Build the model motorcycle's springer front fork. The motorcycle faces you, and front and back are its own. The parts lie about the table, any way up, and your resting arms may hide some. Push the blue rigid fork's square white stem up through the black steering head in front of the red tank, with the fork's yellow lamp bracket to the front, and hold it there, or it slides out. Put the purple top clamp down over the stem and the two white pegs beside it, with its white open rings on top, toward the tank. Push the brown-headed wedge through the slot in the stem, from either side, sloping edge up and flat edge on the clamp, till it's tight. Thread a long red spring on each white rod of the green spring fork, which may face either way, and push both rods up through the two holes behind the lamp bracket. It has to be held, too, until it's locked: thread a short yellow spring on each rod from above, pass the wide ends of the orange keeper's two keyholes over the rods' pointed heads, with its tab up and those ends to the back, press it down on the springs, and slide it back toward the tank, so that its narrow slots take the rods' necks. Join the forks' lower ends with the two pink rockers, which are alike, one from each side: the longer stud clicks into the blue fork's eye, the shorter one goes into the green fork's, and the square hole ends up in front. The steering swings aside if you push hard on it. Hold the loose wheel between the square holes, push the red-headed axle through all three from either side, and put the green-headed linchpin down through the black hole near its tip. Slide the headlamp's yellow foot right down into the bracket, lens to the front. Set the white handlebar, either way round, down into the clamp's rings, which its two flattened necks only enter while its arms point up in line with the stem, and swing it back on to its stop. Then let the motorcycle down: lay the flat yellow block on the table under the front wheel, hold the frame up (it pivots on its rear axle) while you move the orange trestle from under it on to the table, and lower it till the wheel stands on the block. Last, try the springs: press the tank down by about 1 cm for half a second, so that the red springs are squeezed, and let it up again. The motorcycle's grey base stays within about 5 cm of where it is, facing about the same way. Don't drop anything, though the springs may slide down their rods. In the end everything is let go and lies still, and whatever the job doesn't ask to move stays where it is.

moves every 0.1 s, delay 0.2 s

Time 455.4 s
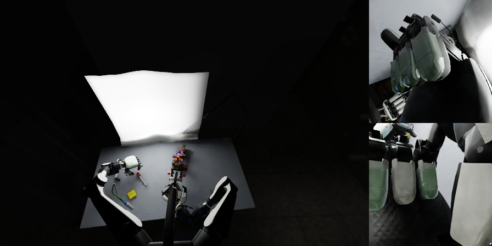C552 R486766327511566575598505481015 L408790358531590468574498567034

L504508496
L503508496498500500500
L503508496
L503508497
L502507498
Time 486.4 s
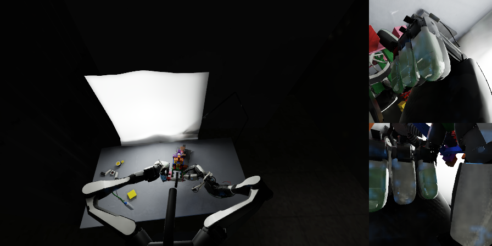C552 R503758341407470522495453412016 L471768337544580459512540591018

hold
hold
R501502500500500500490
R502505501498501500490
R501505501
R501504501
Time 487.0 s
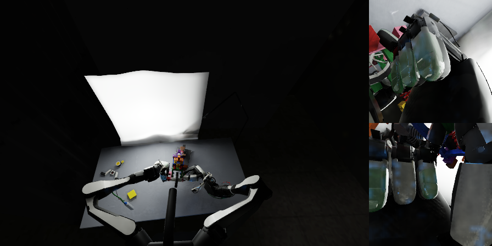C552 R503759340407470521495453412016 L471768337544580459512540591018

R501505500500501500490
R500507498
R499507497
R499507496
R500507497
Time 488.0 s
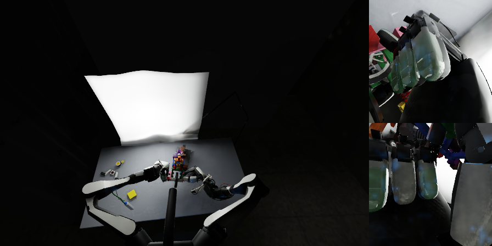C552 R503762339408468523494453412016 L470768337544580459511540591018

hold
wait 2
R500502500
R499503500498499500490
R499504499
R499504499498499500490
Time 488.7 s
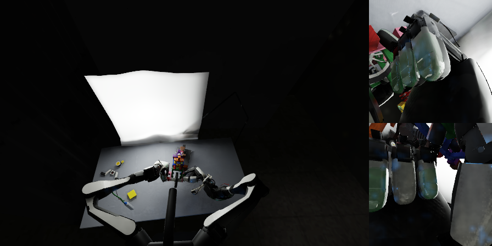C552 R503762339408468523494453412016 L470768337544580459511540591018

R499507498
R499509496
R500500500500500500490
hold
hold
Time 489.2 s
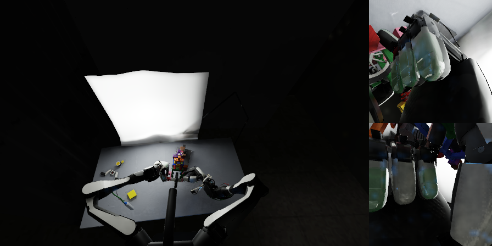C552 R503762340409467523495452412016 L470768337544580459511540591018

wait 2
R501499501500500500490 L502500501
R503497502 L504500501
R503495502 L506500500
R502495502 L505500500
R501496502 L504500500
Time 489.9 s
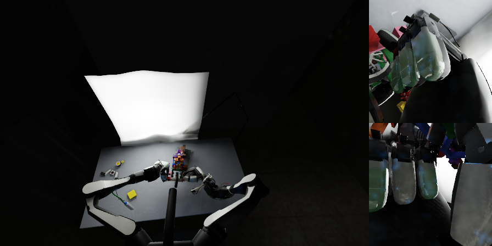C552 R503762340408467524495451413016 L471768337545580459511541591018

R500497501 L503500500
R500498501 L503500500
R500498501 L502500500
R500498501 L502500500
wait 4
R500502499500500501490
R500504499
R500504500500499502490
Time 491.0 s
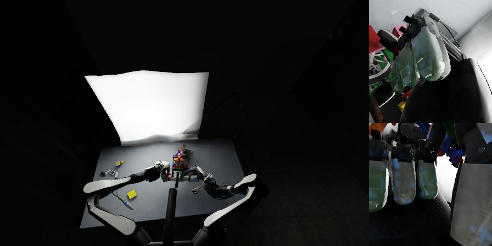C552 R504761340408468524495451413016 L472768337544580459511541591018

R500503501500499503490
R500503501
R500503502500500502490
R500502502499499503490
R501503502
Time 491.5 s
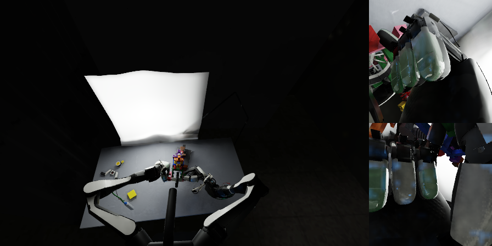C552 R504762340410464523498451413016 L472768337544580459511540591018

R501503502
R501502502
R501502502
R501502502
R501502502
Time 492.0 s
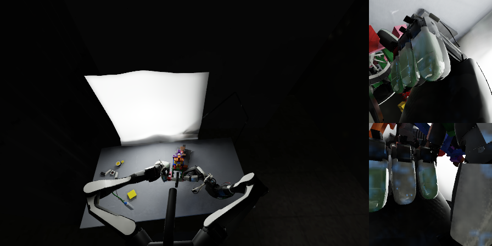C552 R504762341410462522500451413016 L472768337544580459511540591018

R501502502
R501502501
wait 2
R501496501501500500490
R500492502
R500493501
R500494499
R498496497
R498497497
R498497497
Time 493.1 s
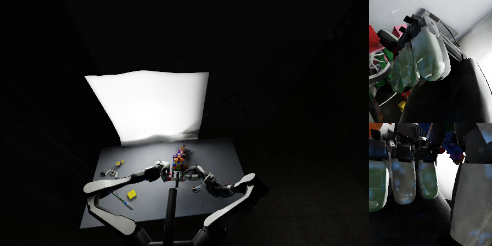C552 R505761342410462522498451413016 L472768337545580459511541591018

R498498497
R498498498
R499499498
hold
hold
hold
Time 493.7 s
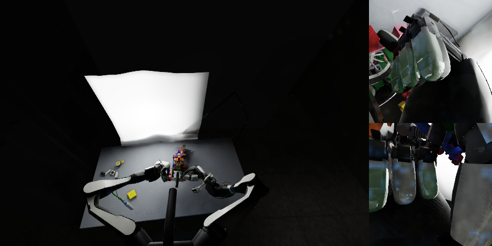C552 R504760341410462522499451413016 L472768337544580459511541591018

hold
R501503500501500501490
R502505501
R502507501501501500490
R501505501
R500503500
hold
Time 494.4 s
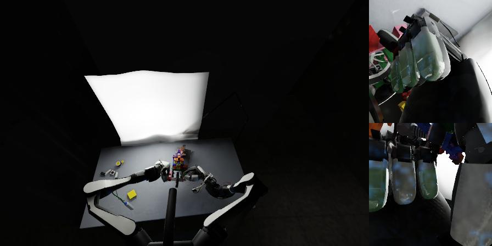C552 R505761341411460522500452412016 L472768337544580459511541591018

hold
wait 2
R502501501
R503502502
R502502502
hold
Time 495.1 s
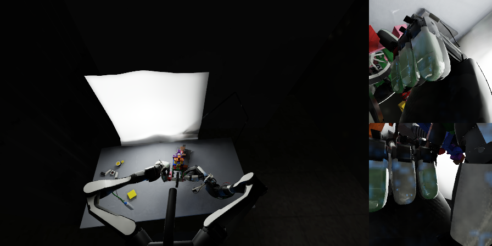C552 R505762342411461522499452412016 L472768337544580459511541591018

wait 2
R499500498
R498499497
R498502497
R499505497
R499507497
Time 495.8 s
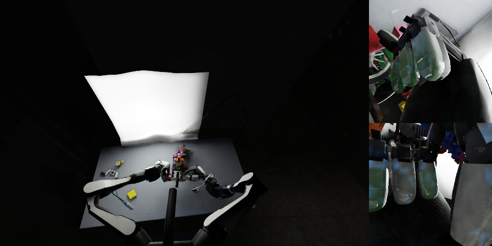C552 R505762342411461522499453412016 L472768337544580459511541591018

R499507497
R500508496
R499508496
R500506497
R500506497
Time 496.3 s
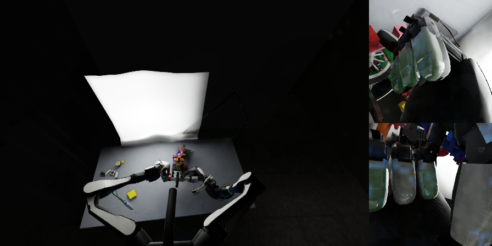C552 R505765340411460522499452412016 L472768337544580459511541591018

R499506497
R499506497
R500504499
R500502499
hold
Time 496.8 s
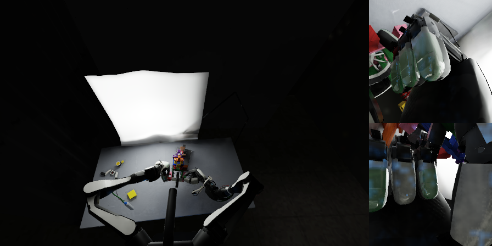C552 R504767339411460522499453412016 L472768337544580459511541591018

hold
hold
R500501500500500500518 L499500500500500500518
R500501500500500500518 L498501501500500500518
R500501500500500500515 L498501501500500500515
R500500500500500500509 L496503499499499502509
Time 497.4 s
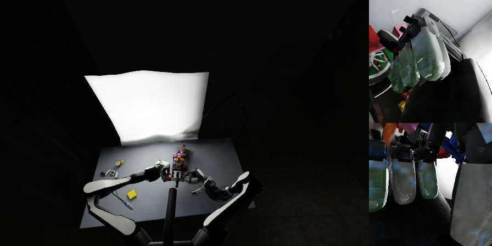C552 R504767339411460522499453412018 L473768337545579459512540591020

R511498499500500500507 L486499502499498503506
R521497497501500499506 L478493506499498502505
R525484492503500501505 L465488513499496502505
R523469487505500505505 L454487517499495504505
R506462481509498511505 L442502519498489508509
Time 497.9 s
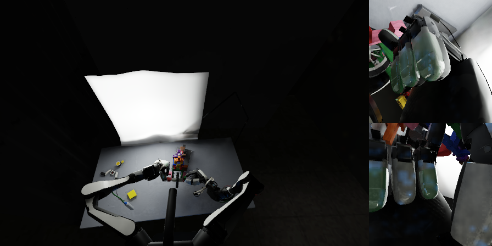C552 R508767337411459522500452412025 L469765339544580459514539591026

R491462478512498516505 L434517518497484511508
R487482478510498516500 L430525518497482514512
R490501479508498514500 L431525520498480514510
R496508485504499510500 L434522521500480513512
R498504490502500507500 L434520522501480513510
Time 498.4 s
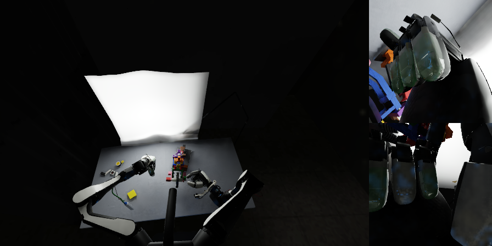C552 R509752329422439510511470405025 L443768349541585467490540591032

R499500495501500504500 L434517522501481513512
R500499498 L433515522502481514510
L433512522503482514511
L433510521503483514509
L432507519503484514508
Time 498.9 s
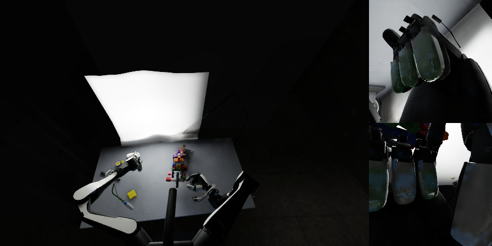C552 R508754326426433508513473405025 L413776361532593483454531583041

L431506517503484515507
L432505515503485516506
L434505513502487516505
L446509510502490513505
L457512507502493511505
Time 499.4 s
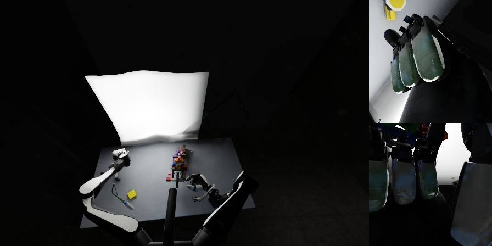C552 R508754326427432508514473405025 L382778372513599497429511569046

L474514503500496508500
L488514500499498504500
L496509498
L497504497
L496501497
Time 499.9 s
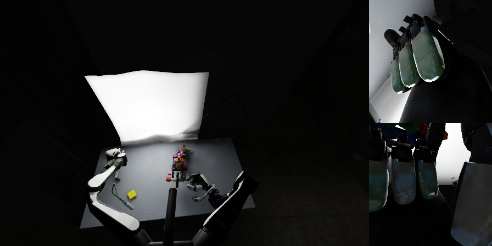C552 R508754326427432508514473405025 L368783375501600501422500563046

L495500497
L496500497
L496500497
L497500498
L498500498
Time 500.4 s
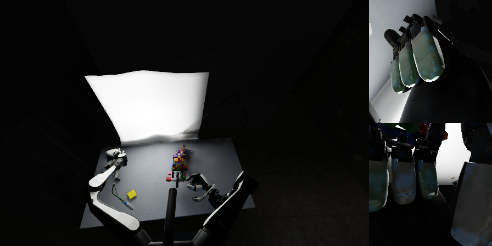C552 R508754326427432508514473405025 L368784375501600501423500563046

hold
hold
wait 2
L500508500
L500515500
L501514500
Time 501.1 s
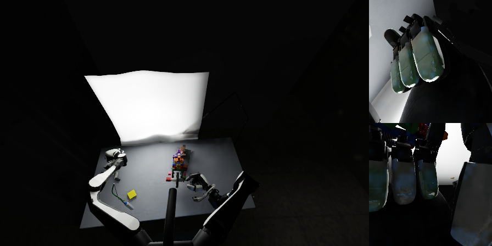C552 R508754326427432508514473405025 L367784375500600501422499563046

L502512501
L501511501
L501511500
L501508500
L501507501
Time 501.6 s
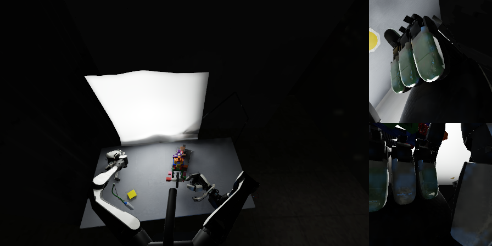C552 R508754326427432508514473405025 L367790374500600500422500562046

L501507501499500501500
L501508501
L502509501
L501506500500500500460
L500502500500500500460
